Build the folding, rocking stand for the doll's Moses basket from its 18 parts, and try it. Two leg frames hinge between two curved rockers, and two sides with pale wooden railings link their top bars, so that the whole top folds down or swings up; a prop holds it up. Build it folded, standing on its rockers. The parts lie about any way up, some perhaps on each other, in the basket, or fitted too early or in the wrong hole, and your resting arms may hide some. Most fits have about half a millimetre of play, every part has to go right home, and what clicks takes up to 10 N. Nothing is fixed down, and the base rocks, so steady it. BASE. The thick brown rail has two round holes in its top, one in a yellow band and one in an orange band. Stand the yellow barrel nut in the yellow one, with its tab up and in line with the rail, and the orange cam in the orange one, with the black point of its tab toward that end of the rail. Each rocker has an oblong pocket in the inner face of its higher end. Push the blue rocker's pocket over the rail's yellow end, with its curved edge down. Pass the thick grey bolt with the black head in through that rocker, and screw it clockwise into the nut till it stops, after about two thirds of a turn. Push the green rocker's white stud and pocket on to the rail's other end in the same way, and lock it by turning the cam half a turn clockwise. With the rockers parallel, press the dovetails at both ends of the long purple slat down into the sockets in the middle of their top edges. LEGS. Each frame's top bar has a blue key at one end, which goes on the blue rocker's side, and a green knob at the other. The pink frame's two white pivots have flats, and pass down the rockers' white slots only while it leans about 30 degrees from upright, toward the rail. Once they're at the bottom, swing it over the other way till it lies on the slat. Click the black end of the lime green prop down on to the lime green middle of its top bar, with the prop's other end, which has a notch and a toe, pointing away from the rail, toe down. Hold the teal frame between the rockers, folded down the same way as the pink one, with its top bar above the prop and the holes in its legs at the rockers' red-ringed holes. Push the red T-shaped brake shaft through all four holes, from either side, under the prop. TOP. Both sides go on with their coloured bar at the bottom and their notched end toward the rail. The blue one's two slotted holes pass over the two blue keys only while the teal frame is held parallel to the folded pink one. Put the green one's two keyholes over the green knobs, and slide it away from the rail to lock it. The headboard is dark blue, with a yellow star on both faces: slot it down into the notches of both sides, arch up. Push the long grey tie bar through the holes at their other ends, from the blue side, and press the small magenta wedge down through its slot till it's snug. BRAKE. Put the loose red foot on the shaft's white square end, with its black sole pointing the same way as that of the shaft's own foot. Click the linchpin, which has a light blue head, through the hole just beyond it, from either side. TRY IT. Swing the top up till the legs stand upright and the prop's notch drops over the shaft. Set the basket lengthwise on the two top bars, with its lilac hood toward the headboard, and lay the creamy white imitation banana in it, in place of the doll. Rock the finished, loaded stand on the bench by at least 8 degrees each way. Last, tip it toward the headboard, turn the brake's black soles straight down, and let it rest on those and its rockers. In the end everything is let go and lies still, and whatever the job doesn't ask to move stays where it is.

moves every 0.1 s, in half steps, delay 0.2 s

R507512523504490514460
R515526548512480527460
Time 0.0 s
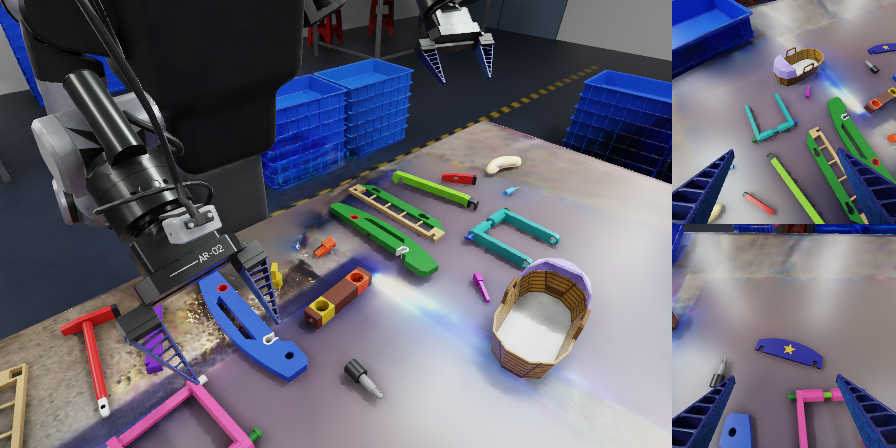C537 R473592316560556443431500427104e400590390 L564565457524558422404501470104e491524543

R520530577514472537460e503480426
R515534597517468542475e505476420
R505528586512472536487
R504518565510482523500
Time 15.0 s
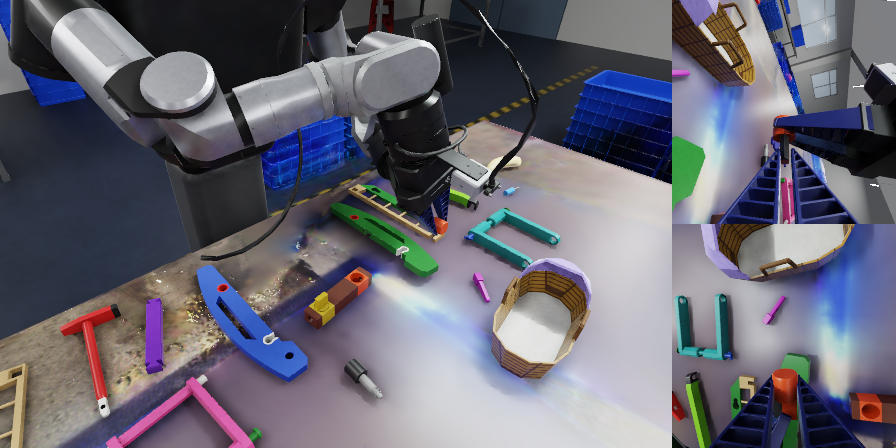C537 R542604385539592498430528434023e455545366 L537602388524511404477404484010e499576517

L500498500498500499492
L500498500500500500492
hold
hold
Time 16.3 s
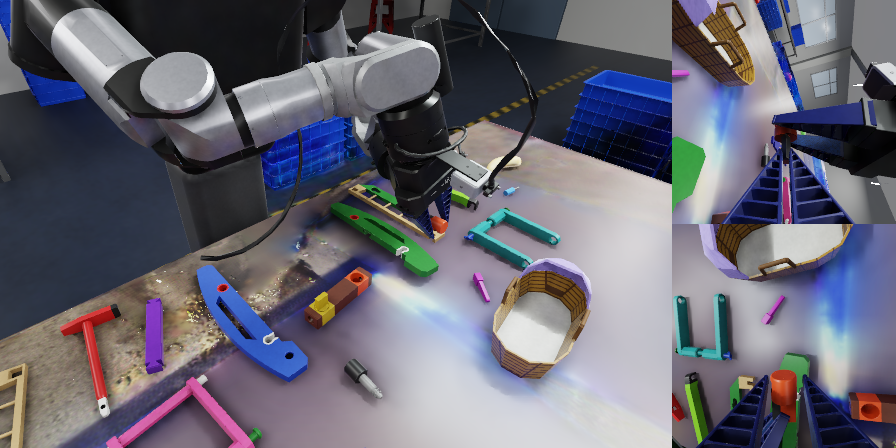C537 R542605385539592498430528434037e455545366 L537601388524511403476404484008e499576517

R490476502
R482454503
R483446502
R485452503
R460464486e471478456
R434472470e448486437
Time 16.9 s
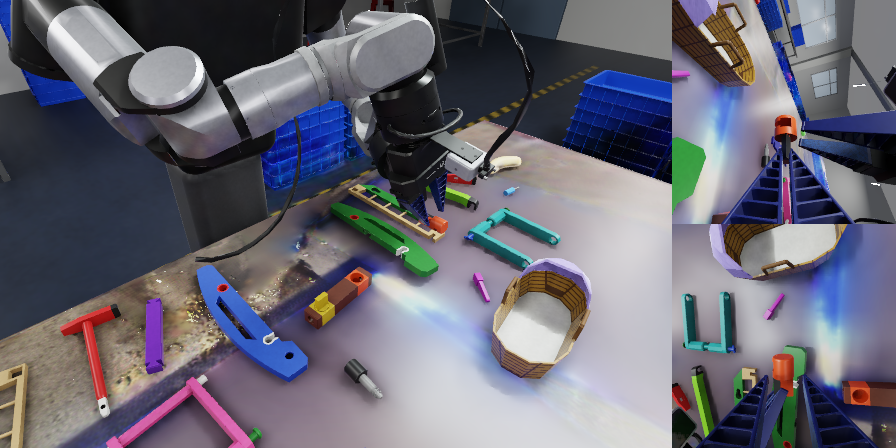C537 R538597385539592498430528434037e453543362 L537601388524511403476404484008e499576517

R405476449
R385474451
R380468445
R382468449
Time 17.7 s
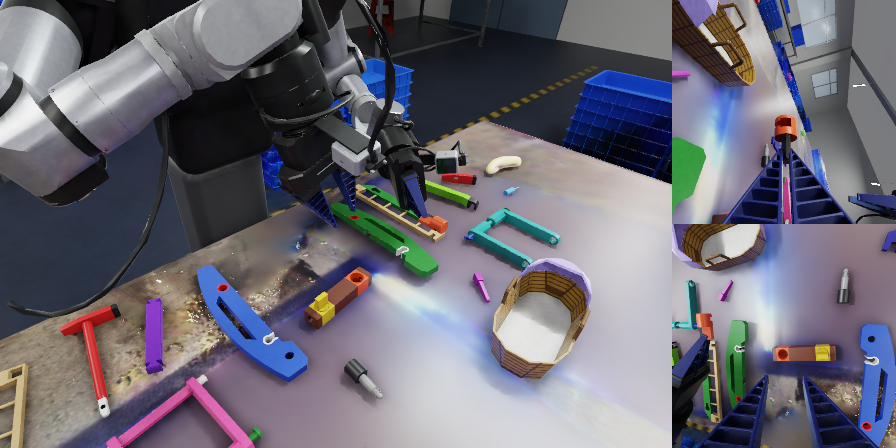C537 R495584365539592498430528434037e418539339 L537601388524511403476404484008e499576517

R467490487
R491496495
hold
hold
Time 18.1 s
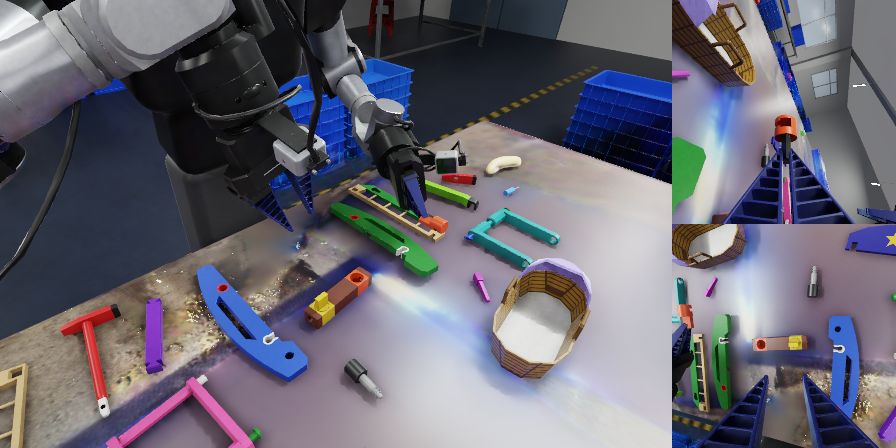C537 R486582360539592498430528434037e406535336 L537601388524511403476404484008e500576517

hold
L475484480494510511492
L450468463487522523492
L424458451487534533492
L410460449490540541492
L401466454499544543492
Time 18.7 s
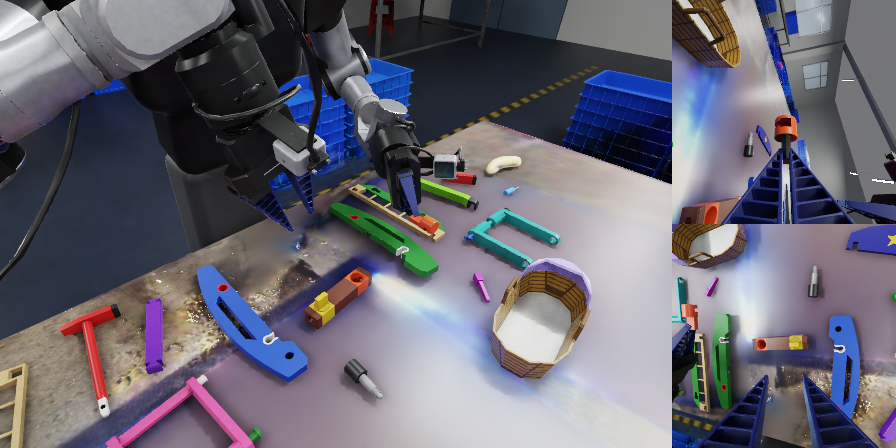C537 R486582361539592498430528434037e406535336 L528596382509506401491401493008e507575514

L401476464507546542492
L406492476517544537492
L411502483524540537492
L421516490534536535492
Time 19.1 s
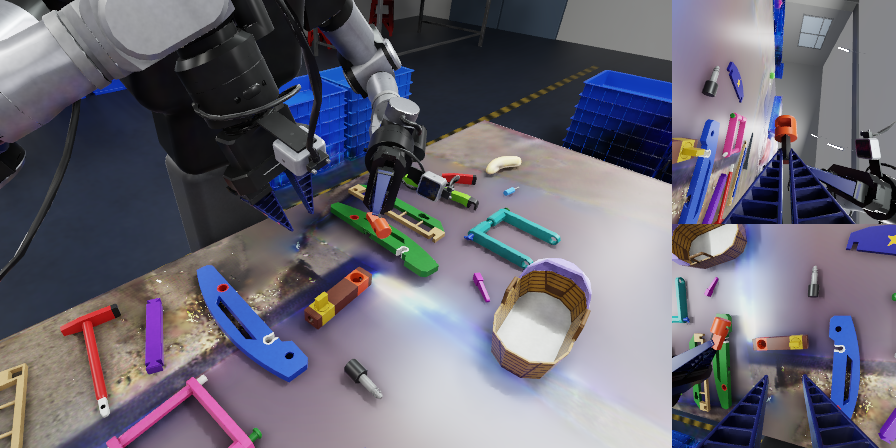C537 R486582361539592498430528434037e406535336 L511591375480507402517402489008e522571507

L428524496540534530492
L448534501547524525492
L458542507552518521492
L474544513553512517492
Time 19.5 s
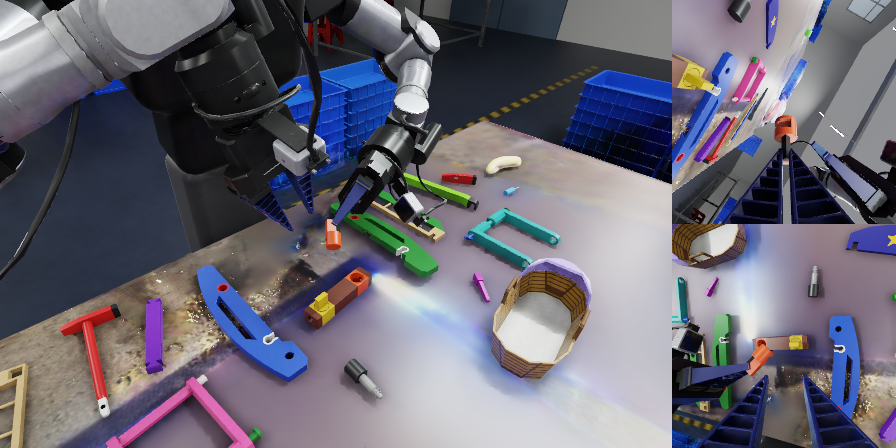C537 R486582361539592498430528434037e406535336 L495595373454523414536417458008e541559495

L487544513552506511492
L503544512553498507492
L512542514552494506492
L524542514553488501492
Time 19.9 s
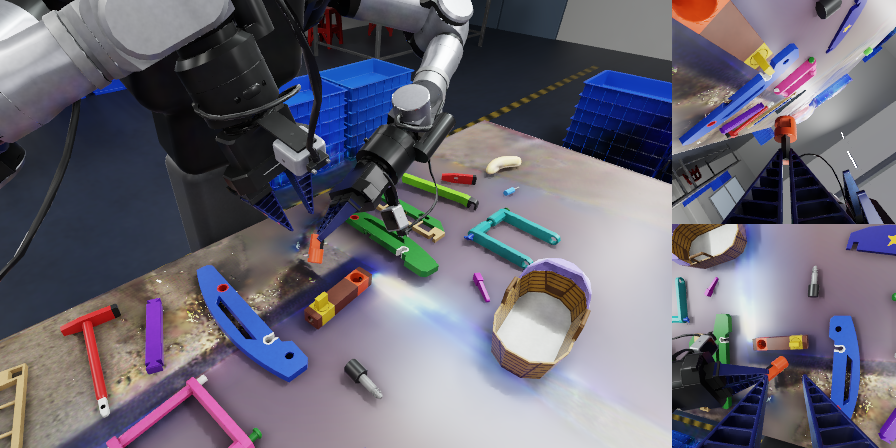C537 R486582361539592498430528434037e406535336 L490605376444549433544449426008e553539476

L532542515552482499492
L536532513545480495492
L538528513539480496492
L531518509528484497492
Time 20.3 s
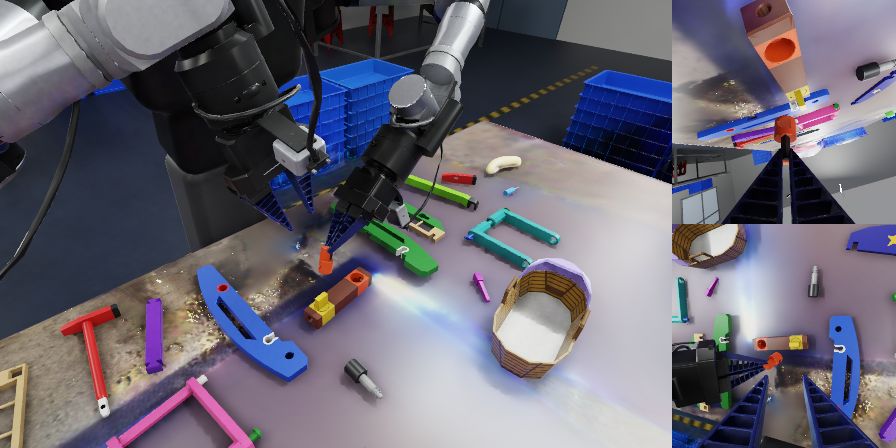C537 R486582361539592498430528434037e406535336 L495612379450568447554477419008e554523463

L522512508519488495492
L518508507515490497492
L515506507514490498492
L521508506517486495492
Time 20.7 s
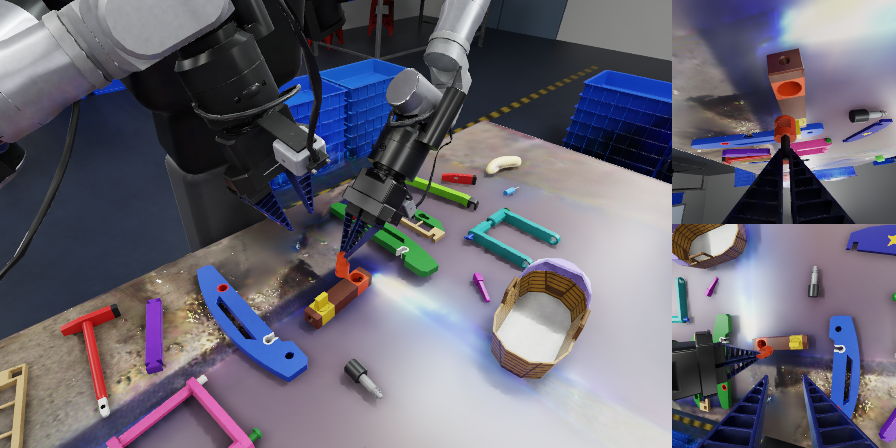C537 R486582361539592498430528434037e406535336 L501616381458579456564492424008e552513454

L523508506518484494492
L519506505515488497492
L513504506512490497492
L509502502507494498492
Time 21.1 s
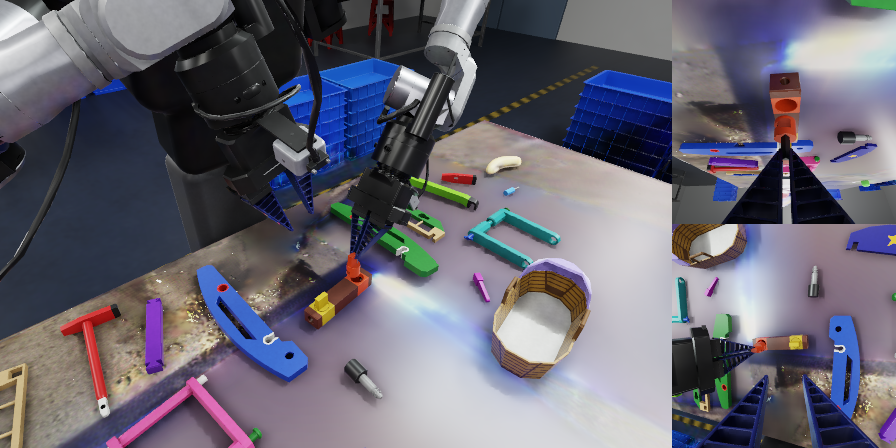C537 R486582361539592498430528434037e406535336 L506618382464585461572499430008e551512454

hold
hold
hold
hold
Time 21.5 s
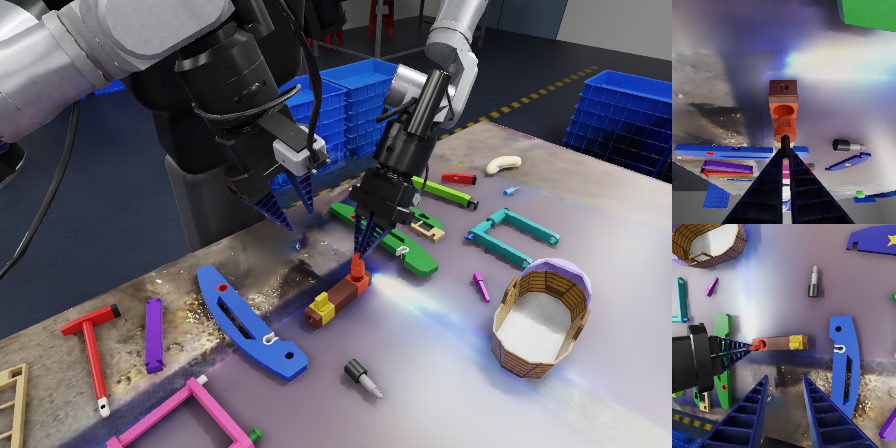C537 R486582361539592498430528434037e406535336 L507618382466587463574501433008e551511453

L499504502
L500506500
L500508500499500502492
L500508500e511532519
L500506500e512534523
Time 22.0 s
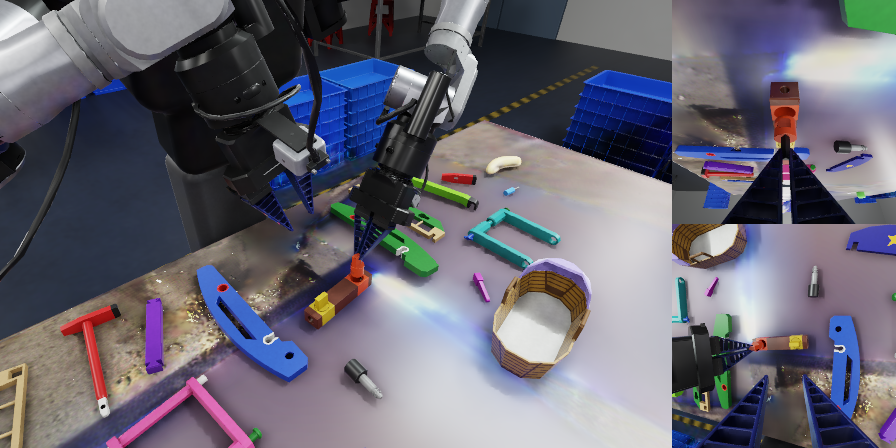C537 R486582361539592498430528434037e406535336 L507619382466587464574501432008e551513454

L501504498500500503492
L501504498
L504506498
L503506500
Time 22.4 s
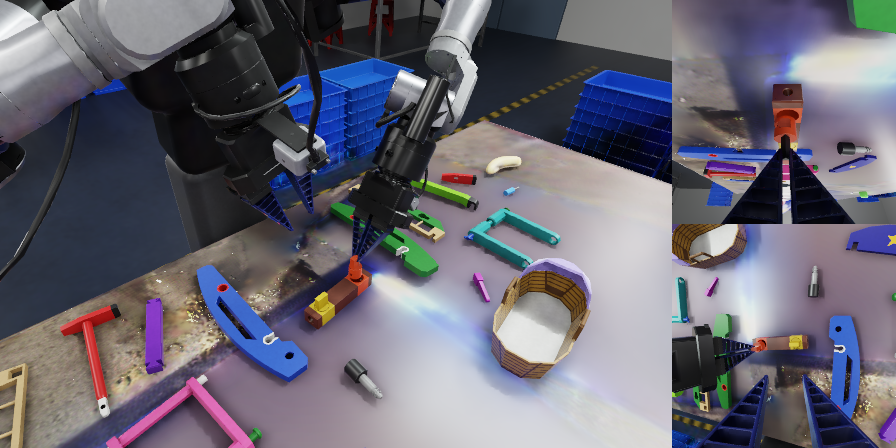C537 R486582361539592498430528434037e406535336 L507620382464586464573502432008e553517456

L501506498e504526514
L501508498e506532518
L501506498
L502506501
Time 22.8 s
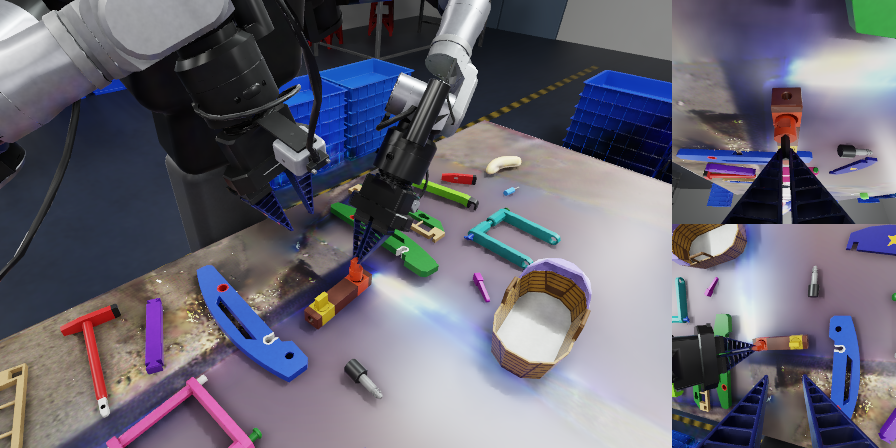C537 R486582361539592498430528434037e406535336 L507621382464586464573502432008e553520457

L503506500
L501508498e501520508
L500508500e502522510
L500508500
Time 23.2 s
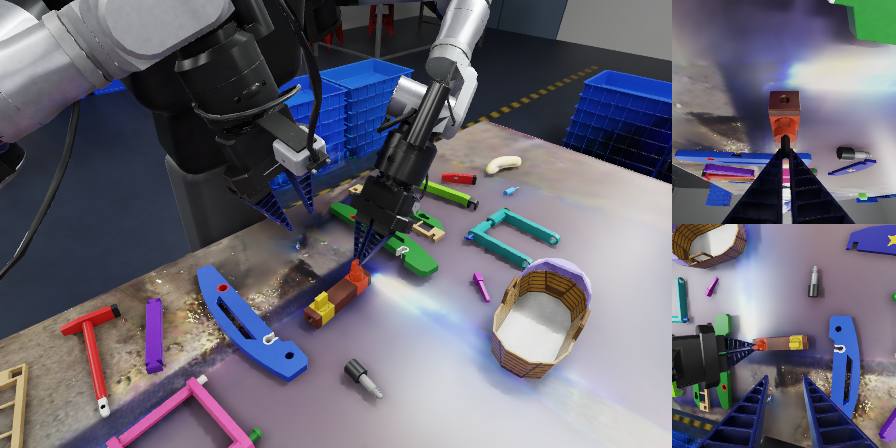C537 R486582361539592498430528434037e406535336 L507622382465586464573502432008e554523459

L501506498
L501506498
L500506500
L500508500
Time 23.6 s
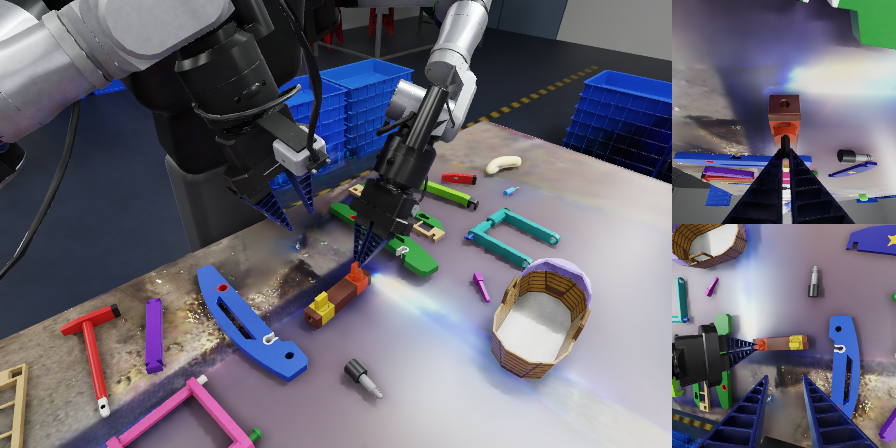C537 R486582361539592498430528434037e406535336 L507623382464586464573502432008e554525460

L500508500
L500510500
L501508498e501514506
L500506500e501516506
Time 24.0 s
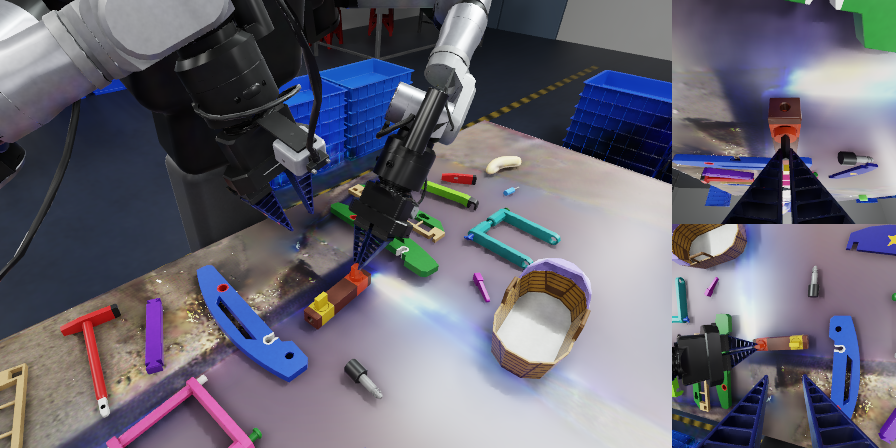C537 R486582361539592498430528434037e406535336 L507625382464586464574502432008e554526459

L500506500
L500506500
L501504498
hold
